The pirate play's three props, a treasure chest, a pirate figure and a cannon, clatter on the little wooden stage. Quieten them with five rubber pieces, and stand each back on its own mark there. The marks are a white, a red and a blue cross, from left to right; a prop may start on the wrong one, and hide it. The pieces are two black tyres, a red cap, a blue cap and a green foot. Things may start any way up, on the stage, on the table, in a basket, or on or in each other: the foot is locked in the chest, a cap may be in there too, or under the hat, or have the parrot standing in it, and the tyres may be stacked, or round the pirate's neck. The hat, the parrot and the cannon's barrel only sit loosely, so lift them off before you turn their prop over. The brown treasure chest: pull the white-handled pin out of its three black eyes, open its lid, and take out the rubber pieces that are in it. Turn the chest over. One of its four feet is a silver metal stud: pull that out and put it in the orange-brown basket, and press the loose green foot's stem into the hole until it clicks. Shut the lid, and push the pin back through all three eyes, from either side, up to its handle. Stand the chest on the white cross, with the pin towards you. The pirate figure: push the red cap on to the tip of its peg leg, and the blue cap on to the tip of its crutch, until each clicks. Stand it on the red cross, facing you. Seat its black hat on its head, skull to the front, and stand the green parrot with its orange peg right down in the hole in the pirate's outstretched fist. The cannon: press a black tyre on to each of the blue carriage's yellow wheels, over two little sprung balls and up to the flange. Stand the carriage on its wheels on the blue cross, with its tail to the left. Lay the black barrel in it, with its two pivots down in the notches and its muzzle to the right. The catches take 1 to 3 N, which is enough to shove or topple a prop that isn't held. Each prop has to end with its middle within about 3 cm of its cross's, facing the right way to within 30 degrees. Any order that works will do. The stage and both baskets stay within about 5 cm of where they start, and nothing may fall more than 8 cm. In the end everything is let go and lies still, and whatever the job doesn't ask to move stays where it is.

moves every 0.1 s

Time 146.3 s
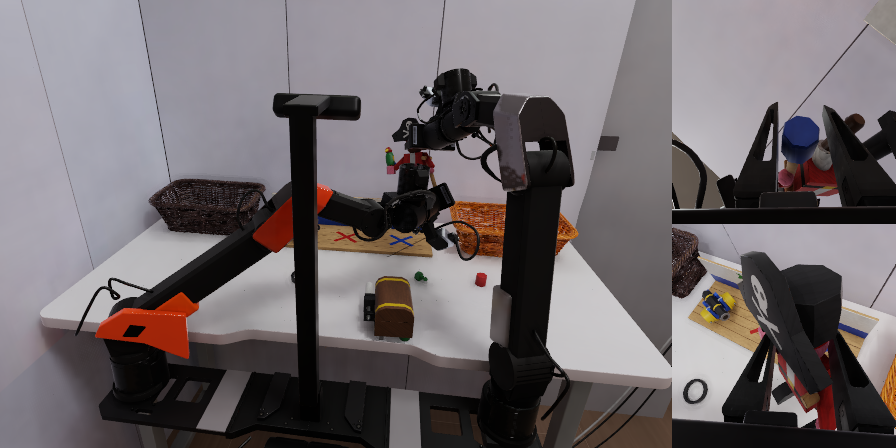C524 R542558493469547583595514528036 L558583478553507585427555541032

L492506472
L489500471499501499500
L492499477494501493505
L497498483490503488505
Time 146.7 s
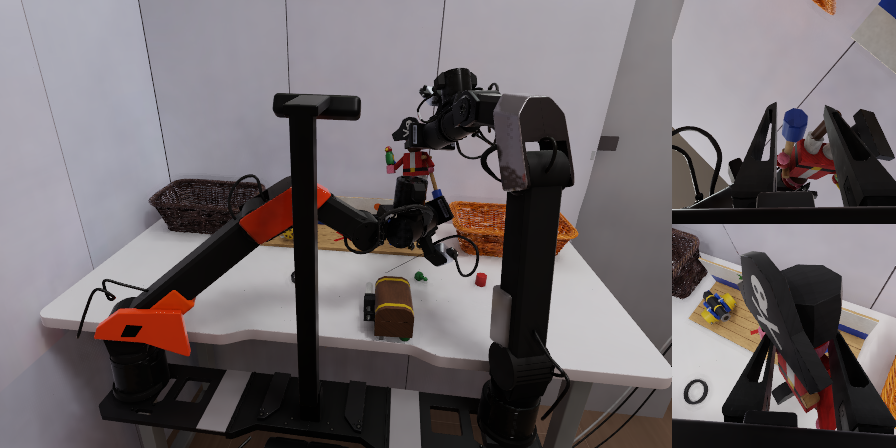C524 R542558493468546583595514528036 L555586468555509583431561539035

L501499489488503487500
L502501491487504487500
L503502492487504487500
L503502493486504487500
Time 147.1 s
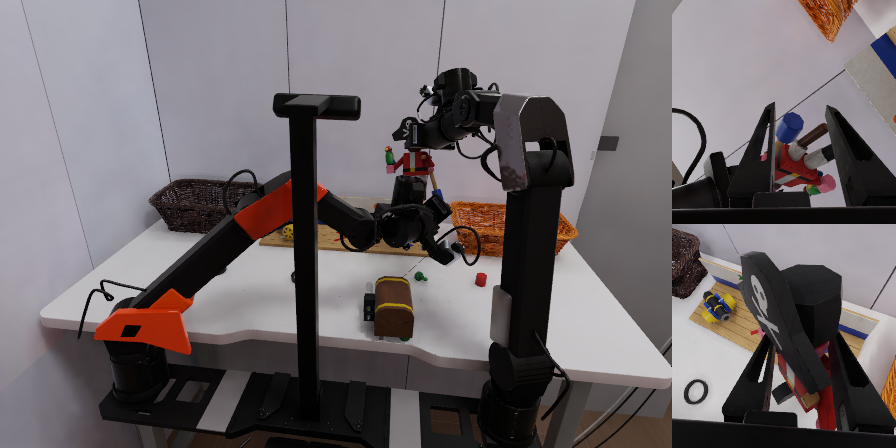C524 R542558493468546583595514528036 L556587465560513579446580528036

L503503495486503488500
L502503496486503488500
L502504496486503488500
L502504497486503488500
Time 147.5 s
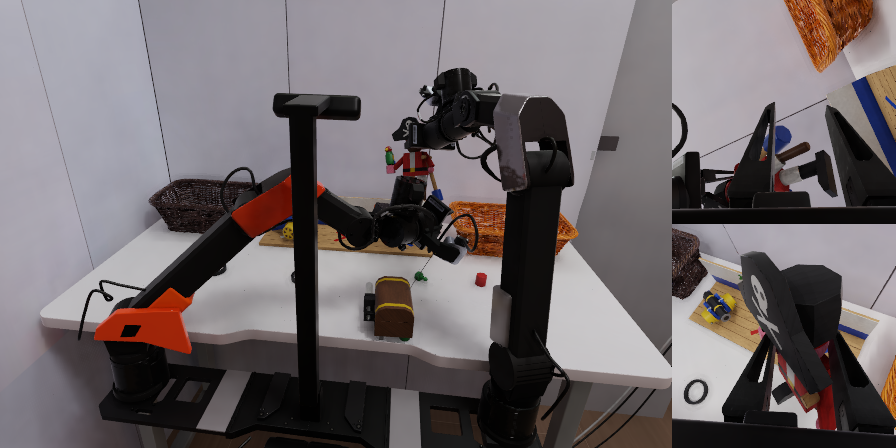C524 R542558493468546583595514528036 L558589462567518572462592512036

L502504498486503488500
L502505500485502489500
L502505500485502489500
L502505499485502489500
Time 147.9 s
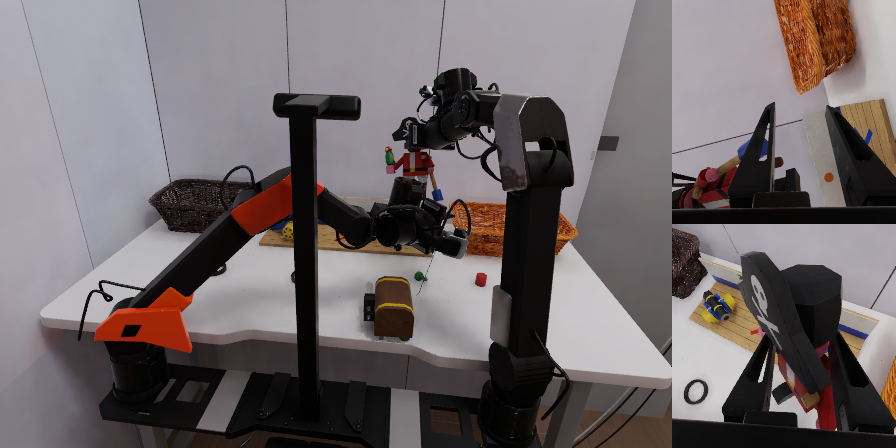C524 R542558493468547583595514528036 L560592460573522565478597492036

L501506500485502489500
L501506500484502490500
L501506500484502490500
L502505500484502490500
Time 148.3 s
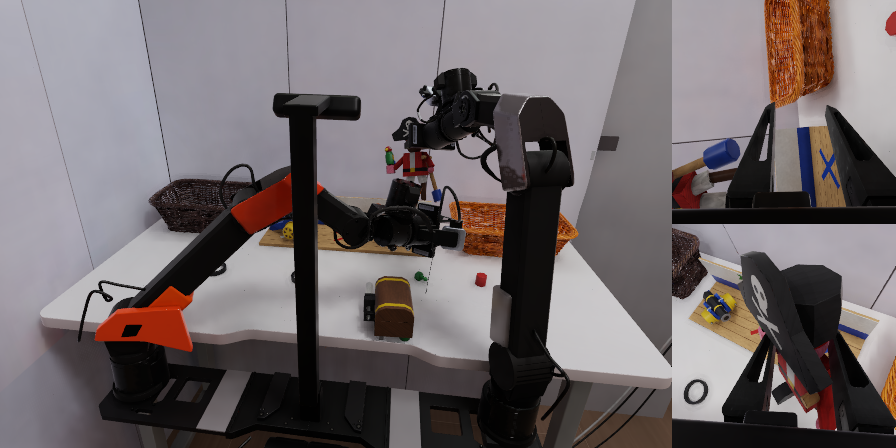C524 R542558493468547583595514528036 L561596459578526557491595470036

L502507500484502490500
L502508500484502491500
L501510500484502492500
L501510501483502492500
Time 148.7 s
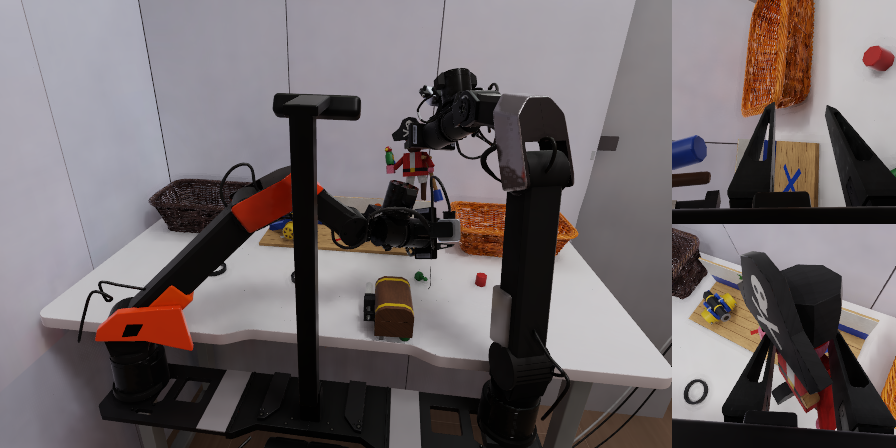C524 R542558493468547583595514528036 L562599458583528548501585448036

L501511501483502492500
L502512501483502492500
L502514500483502493500
L502514500483502493500
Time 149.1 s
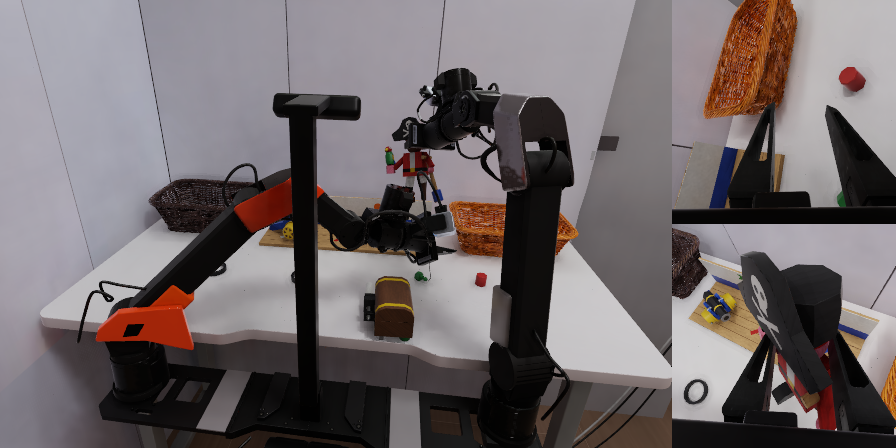C524 R542558493468547583595514528036 L563603458588529538508569428036

L502515500482502494500
L502515500482502494500
L502516500482503494500
L501517500483503495500
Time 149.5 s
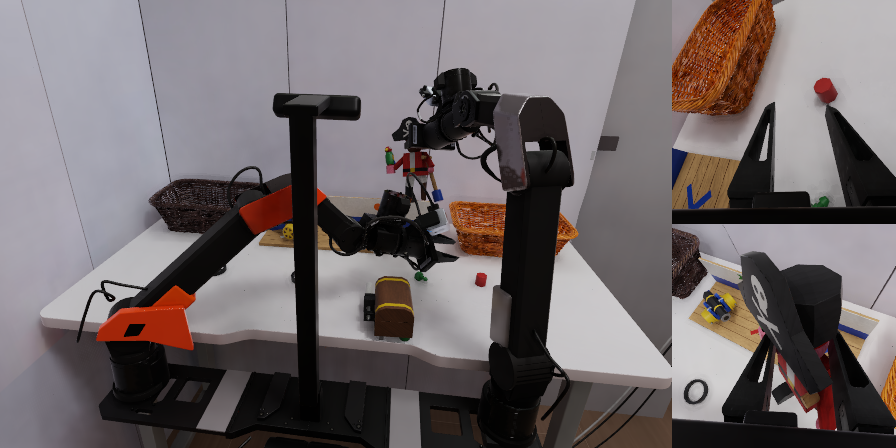C524 R542558493468547583595514528036 L564607456592530526510547412036

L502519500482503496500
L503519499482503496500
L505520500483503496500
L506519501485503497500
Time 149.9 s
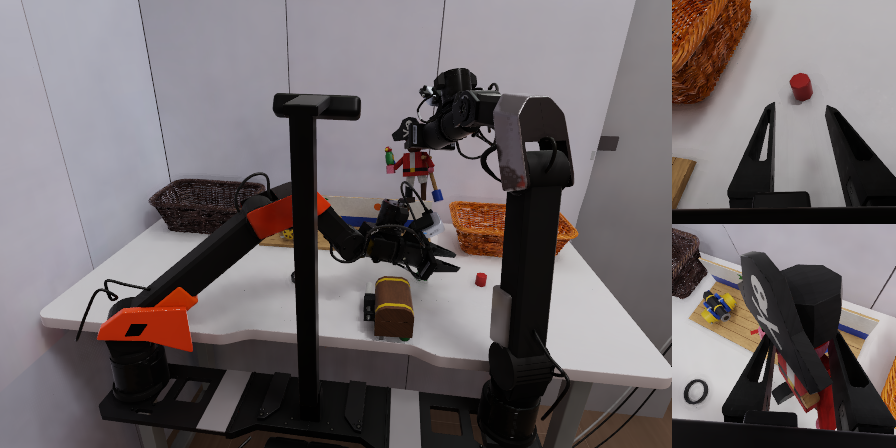C524 R542558493468547583595514528036 L565614455594530514507523403036

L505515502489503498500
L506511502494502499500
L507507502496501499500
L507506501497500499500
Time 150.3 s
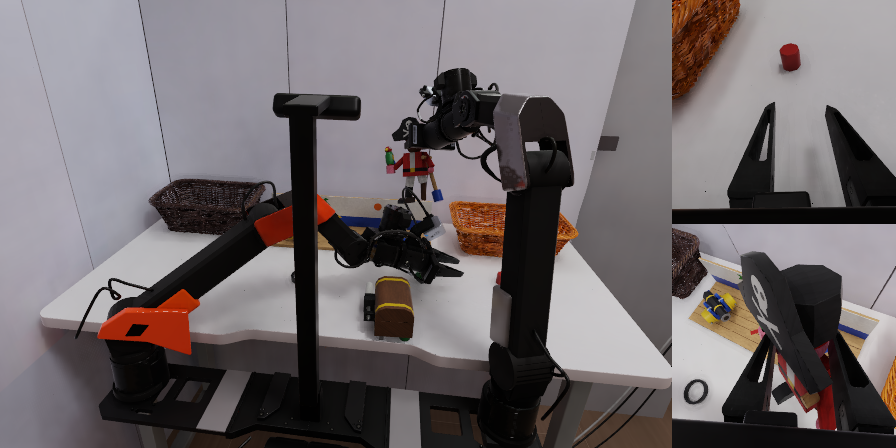C524 R542558493468547583595514528036 L568617456595529510506514401036

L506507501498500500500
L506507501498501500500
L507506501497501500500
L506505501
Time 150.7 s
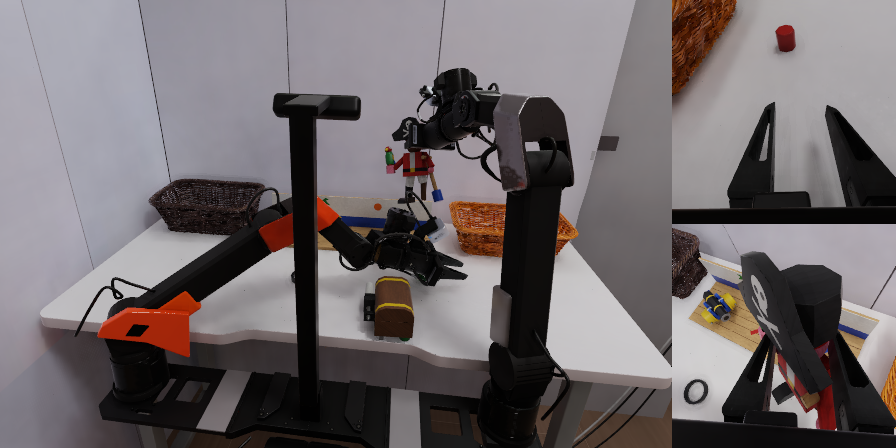C524 R542558493468547583595514528036 L570619456595529508505512401036

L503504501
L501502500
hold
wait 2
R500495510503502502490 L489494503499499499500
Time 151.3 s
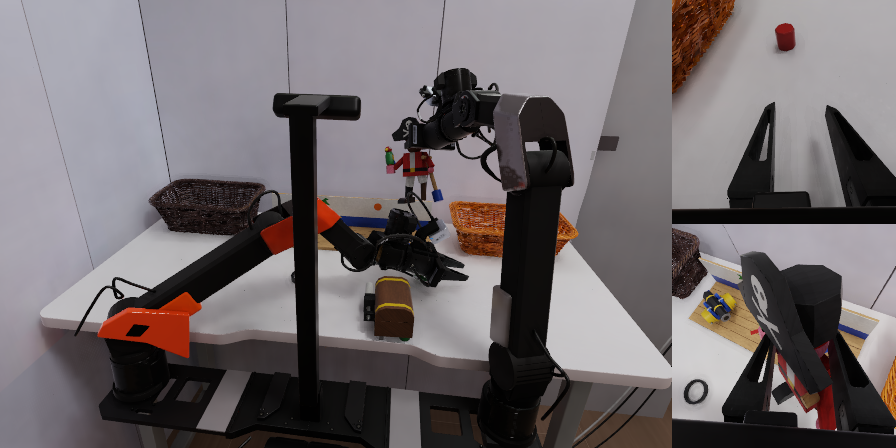C524 R542558493468546583595515528036 L571620456595529508505511401036

R500491520506503503490 L479488505499498499500
R498489529510502504490 L468484509499496498500
R496491532511501504490 L465477510500495496500
R495493534511501504490 L462480510500495497500
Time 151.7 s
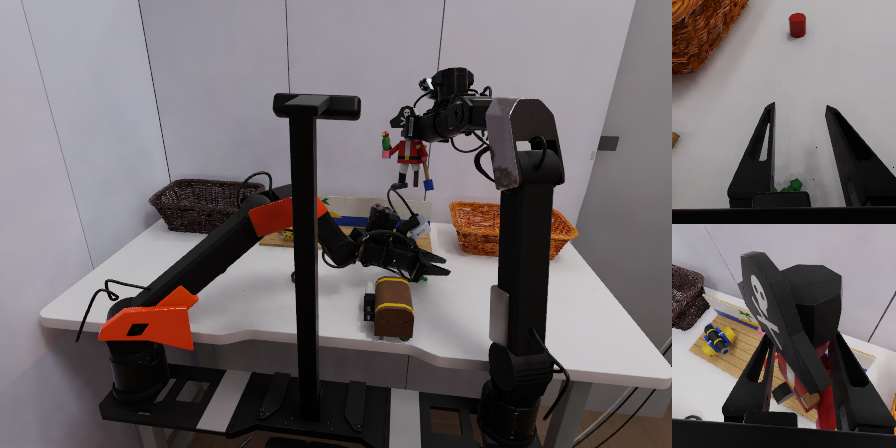C524 R541552504468532589595516528036 L559617459595528512510509401036

R497499522506501502490 L475485506500497498500
R491506520505497500490 L474487506500496498500
R484507521507493500490 L469488505500496498500
R480509525508492500490 L462489506500495498500
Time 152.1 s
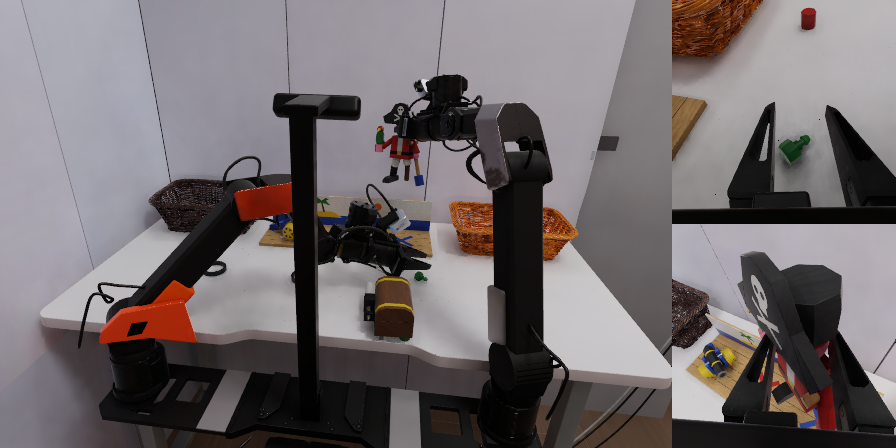C524 R537552512463522590593514535036 L548615461595527516514508401036

R487512518504495499490 L472489507500496498500
R484519512502494498490 L472489504501497498500
R478519508503490497490 L467489503501496498500
R473523507502488497490 L461489504500496498500
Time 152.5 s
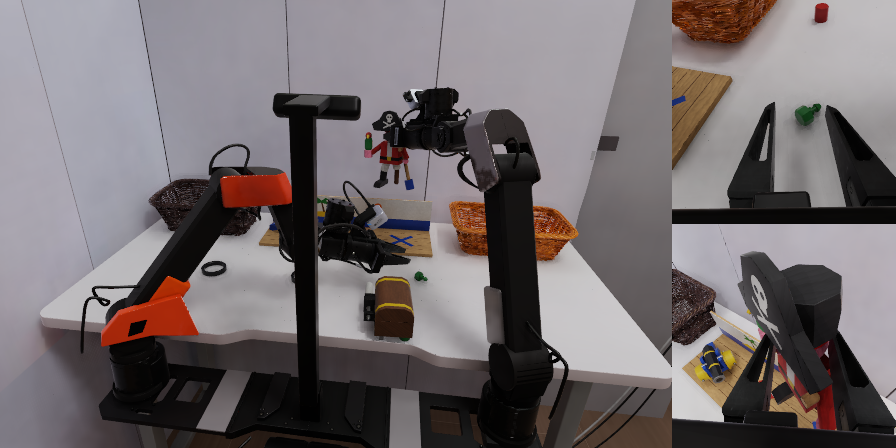C524 R531558517454519587589510545036 L537613463594526520519507402036

R482520506500493498490 L473490504500497498500
R482523503500493498490 L478490502
R477524500501490498490 L477491500501498499500
R473528499501488498490 L475491499
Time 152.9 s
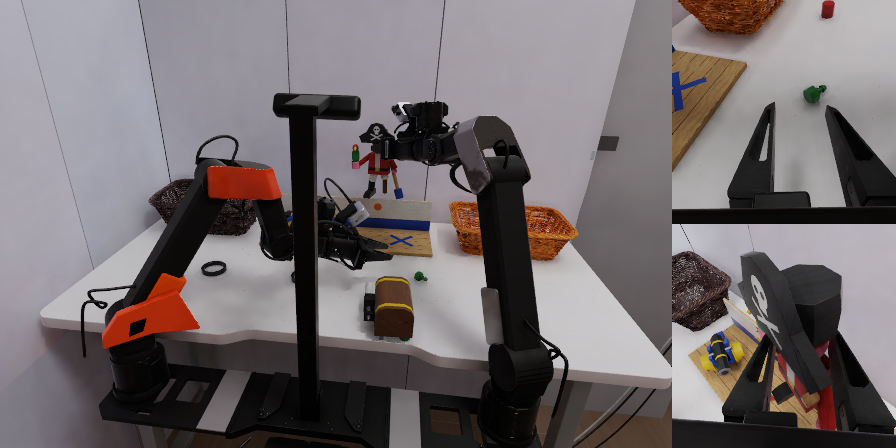C524 R523565518444519580583507556036 L527611463594525523522507403036

R473533499500489499490 L483492501
R475534498500489500490 L493494501
R475533496500490500490 L499496500
R478533496500491501490 L499497500
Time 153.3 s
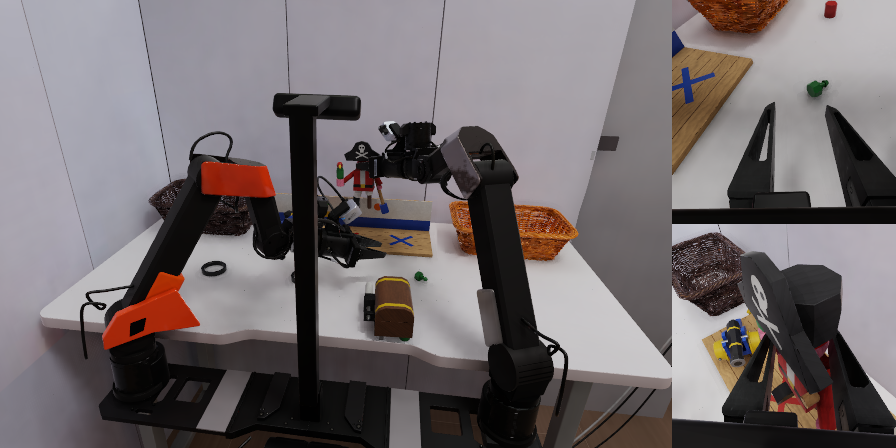C524 R513576517433518572574507567036 L525610463594525524523507403036

R480530496500493502490 L499497501
R485527497499495502490 L499497501
R487523497499495502490 L499498500
R491515497500496502490
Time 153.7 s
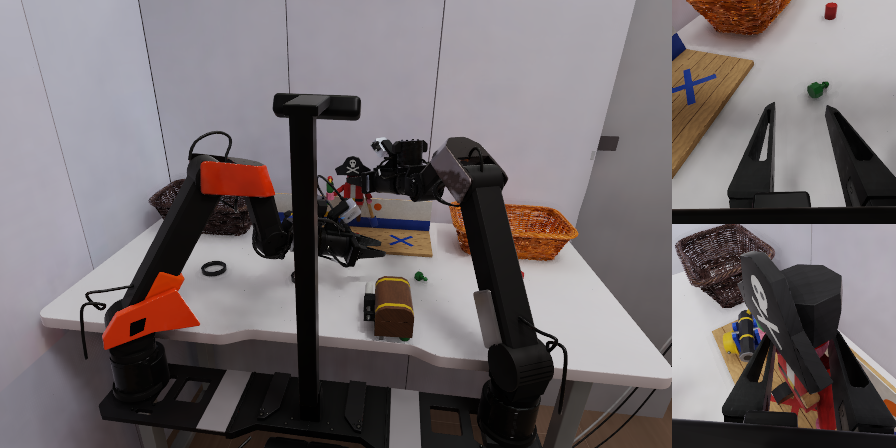C524 R507585516427516566568509573036 L525609464594524524523507403036

R495513498
R497512499
R497511499
R497511498500499501490
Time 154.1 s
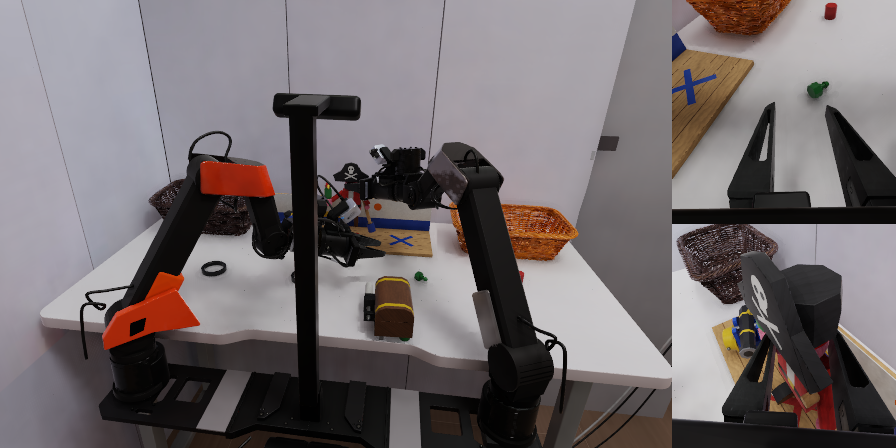C524 R506589516426515566567509574036 L524609463594524524523507403036

R497509498
R498510499
R498509499
R498507499
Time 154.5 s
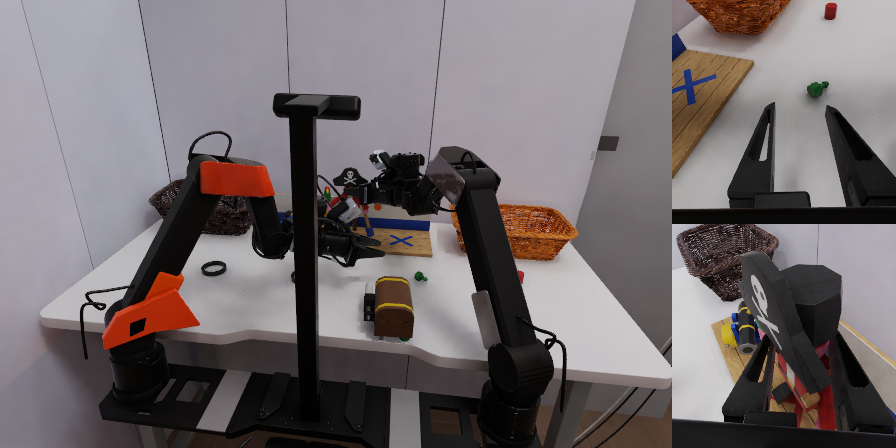C524 R506592516426514565567510574036 L524609463594524524523507403036

R498504498
R499501498
hold
hold
hold
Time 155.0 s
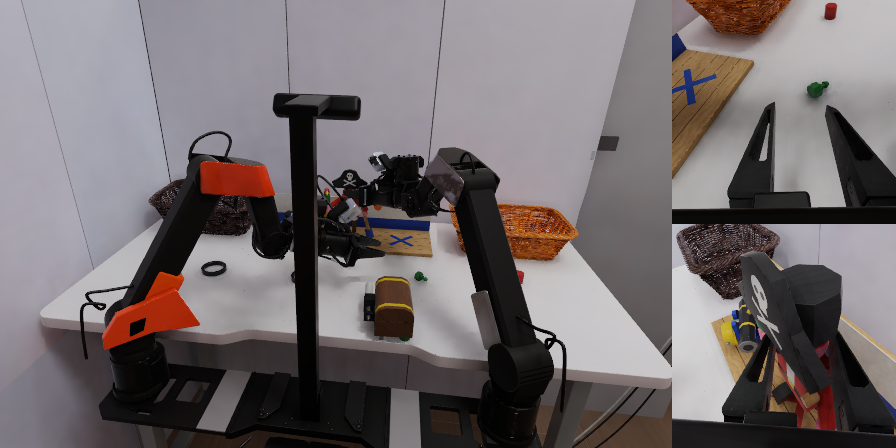C524 R506593516425515565567510574036 L524609463594524524523507403036

R496502500
R492505502499500500490
R493508502
R497509501
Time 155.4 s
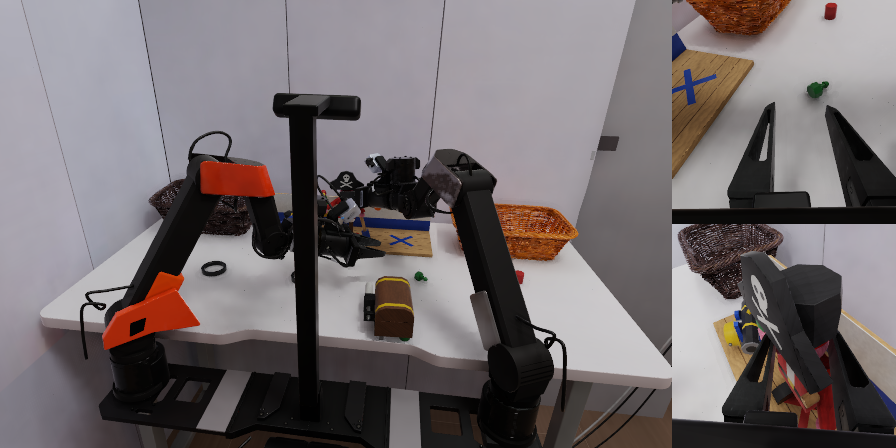C524 R503594516425515565566510574036 L524609463594524524523507403036

R500506501500500500518
R501505501499500499518
R501505501499500499515
R501506501
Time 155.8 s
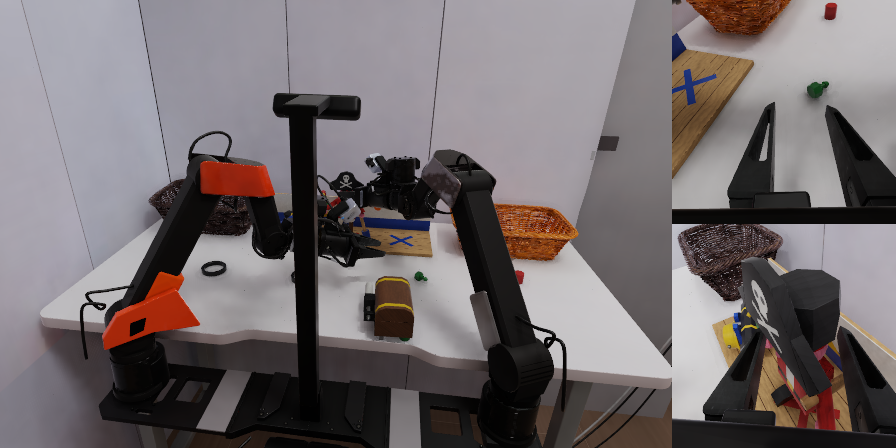C524 R503594516425513565566510574052 L524609463594524524523507403036

R501506500
R501507500
R501506500
R501504500
R500502500
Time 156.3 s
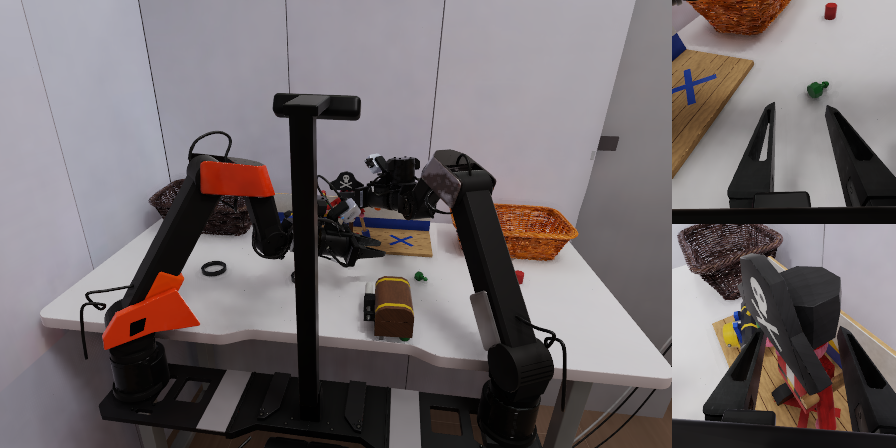C524 R503594516425514565566510574052 L524609463594524524523507403036

hold
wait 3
R508499493
R517498486
R523496480 L500497508500496499500
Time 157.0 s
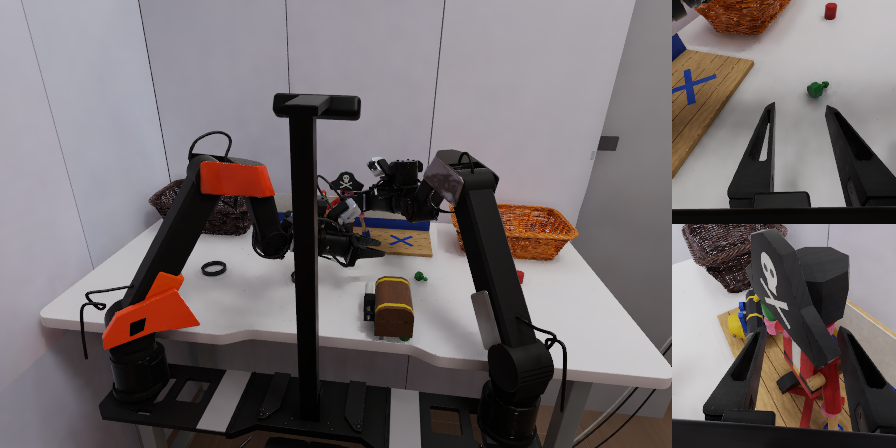C524 R506595512424515564565511575052 L524609464594524524523507403036

R529492480 L500494517499492499500
R531492479499502501500 L500491522499488499540
R534493480498503502500 L499490525499487499540
R533494482498504502500 L499491522499488499534
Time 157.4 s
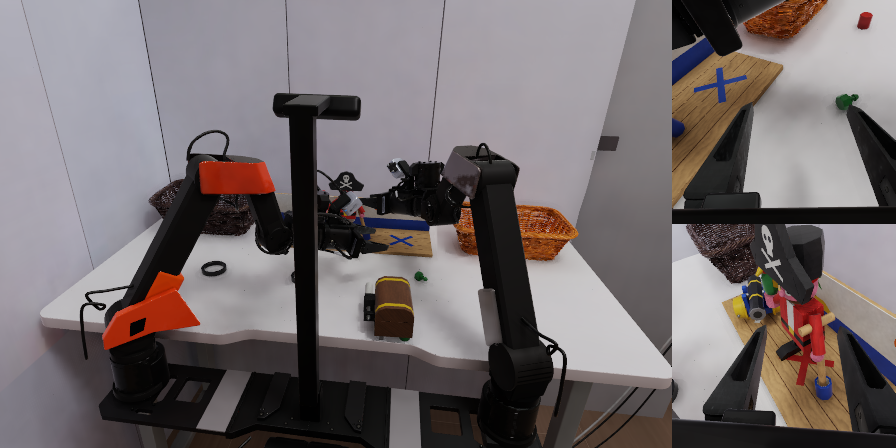C524 R518594505426516565567513573052 L524606472590523538538506408074

R533488494501506502500 L498492520499488499515
R533482503503507502500 L497493520498487499505
R534479509505508502500 L497493518498487499500
R528478516507508499500 L497494517498488500500
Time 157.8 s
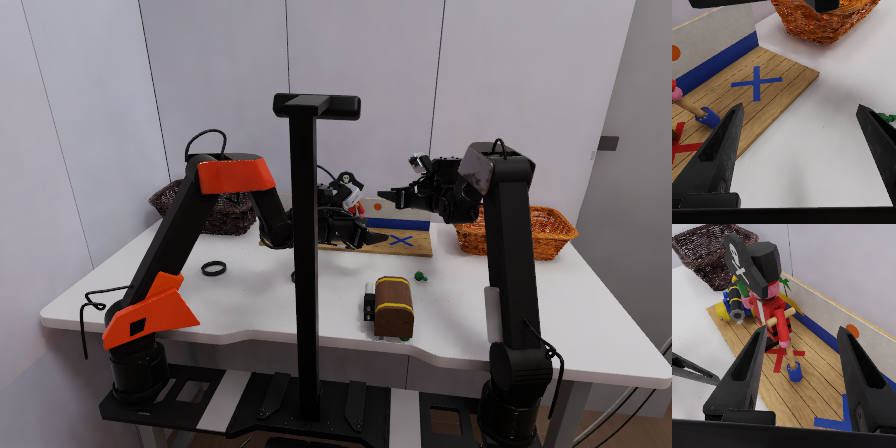C524 R530589506432512572574511567052 L522604480581524554554504416083

R521477522508508497500 L496495515498488500500
R518475526508508496500 L496495514498488500500
R515479528506507494500 L495496514498485500500
R513483529503507492500 L492497516498482500500
